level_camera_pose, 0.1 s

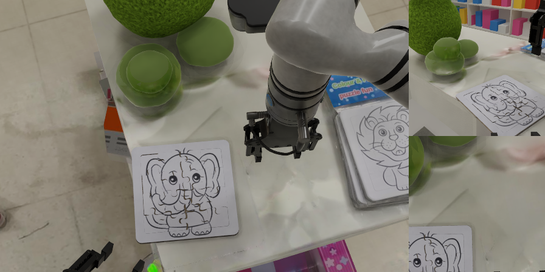R 92 762 305, 0 100 0, 100 0 10, 45. L -103 794 169, 44 45 78, 87 0 -49, 40. Camera 839, 0 92 39, 100 0 0
R523690326500600500600500510045 L474699292544545578587500451040

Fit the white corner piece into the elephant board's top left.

done
